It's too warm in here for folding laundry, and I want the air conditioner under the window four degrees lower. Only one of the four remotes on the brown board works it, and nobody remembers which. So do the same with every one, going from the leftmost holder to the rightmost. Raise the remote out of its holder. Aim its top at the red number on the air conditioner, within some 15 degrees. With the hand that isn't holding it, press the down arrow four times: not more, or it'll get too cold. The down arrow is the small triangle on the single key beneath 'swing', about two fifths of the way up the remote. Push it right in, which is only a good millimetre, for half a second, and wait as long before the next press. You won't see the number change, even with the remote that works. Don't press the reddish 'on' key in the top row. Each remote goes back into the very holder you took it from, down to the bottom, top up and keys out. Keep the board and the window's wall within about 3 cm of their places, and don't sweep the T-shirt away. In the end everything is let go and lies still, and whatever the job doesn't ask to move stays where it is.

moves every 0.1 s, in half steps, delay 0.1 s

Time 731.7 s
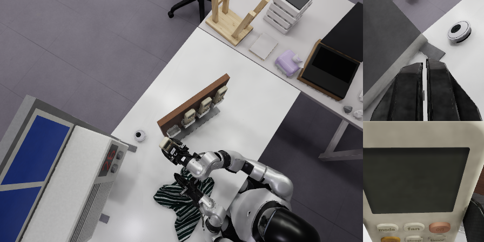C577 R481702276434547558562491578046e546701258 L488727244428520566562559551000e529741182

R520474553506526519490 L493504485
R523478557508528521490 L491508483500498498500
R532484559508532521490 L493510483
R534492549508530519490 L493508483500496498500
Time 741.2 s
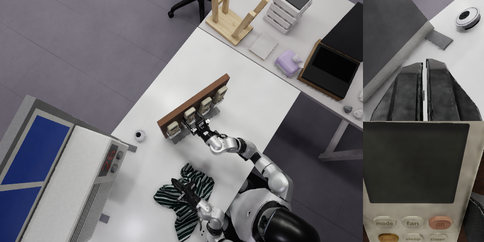C577 R502708306441519578580499560047e566722271 L485728239426520564561559552000e532743179

R504456499 L496502503
R511474494495500495490 L497502505
R515480485497500494490 L499502506
R494490458497486493490 L500498508496500503500
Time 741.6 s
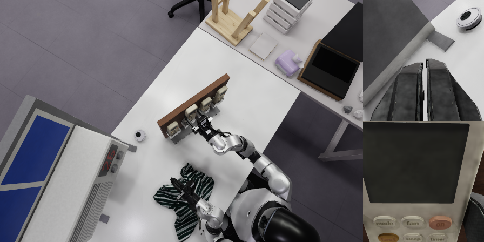C577 R503698305442519579580499560047e562716272 L484728240426521563561560552000e531742180

R470504437495472487490 L500498510
R467516443495474487490 L500498508
R461520444495476485490 L497500507
R455526443494478481490 L497498507498498502500
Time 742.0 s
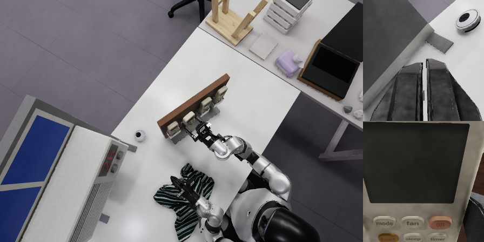C577 R500696297434523571573497568047e558714270 L484728242426522564561561551000e530741182

R442528431494474479490 L498498509
R461526452497480482490 L499498506e508502511
R459530455494482481490 L499498504498498502500
R452534450492482479490 L499498506
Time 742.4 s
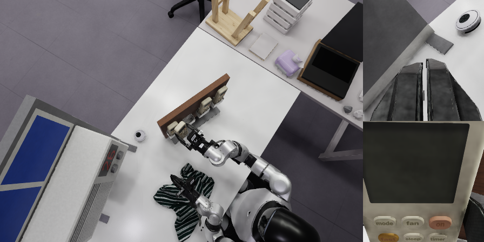C577 R493698288428530563564494576047e554711267 L484728243426521563561561551000e530741183

R441538436489478476490 L497498505497498505500
R459534457494486479490 L501498506
R462538460494488479490 L501496506
R459542455492486479490 L501496506
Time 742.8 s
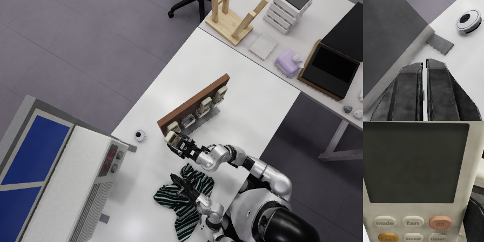C577 R484703278426541553555491583047e549707262 L484728244425521563560563550000e531741184

R448548443489482476490 L501496508498500502500
R466538462492488481490 L501496506
R472544460492488479490 L503498504496500503500
R475550452490486478490 L502498502
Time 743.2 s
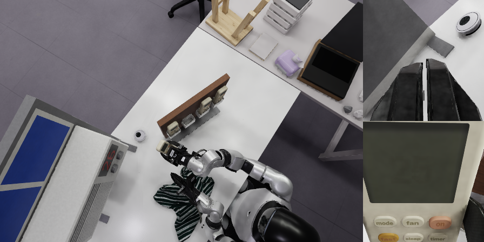C577 R478708271427551545547490588047e546703258 L484727245425521563559564549000e531741185

R468558437487482476490 L505498503
R476560439487484474490 L504500501496500503500
R486556446489486476490 L504500501
R493548454490486479490 L504498499
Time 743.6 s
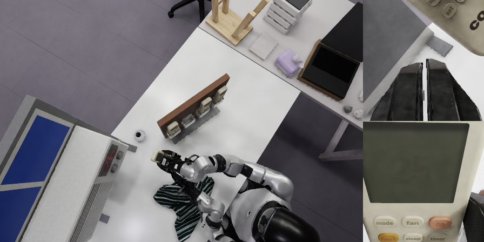C577 R473716260430563534537491592047e543699254 L485727245425522563559565548000e530741185

R495540464493488483490 L502498498e509504504
R498526476496492489490 Le511504504
R500522480496494489490 L502498498498500502500
R503520481496496491490 L499502496
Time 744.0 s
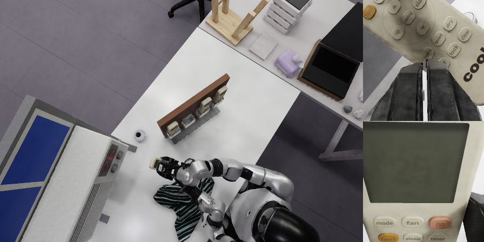C577 R472721254434570527531493595047e542697250 L486727246425522563559565548000e531741186

R502520479496494491490
R502518479497494493490 L502504502
R503514483497496493490 L502504502
R503514483497496493490 L502504502
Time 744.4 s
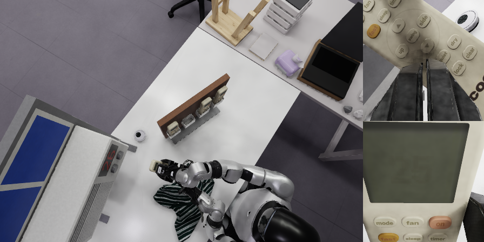C577 R472724251436573524528494596047e542696248 L485728245425522563559566547000e531741185

R503514483497496493490 L504504501498500502500
R502514487499496494490 L504504501
R502510491 L504502501
R501506496
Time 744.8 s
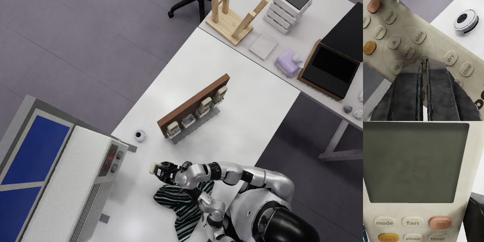C577 R473725249438575521526495596047e541695247 L486728245425522563558566547000e532741185

R502504498
R501504496
R502504498
R502504498
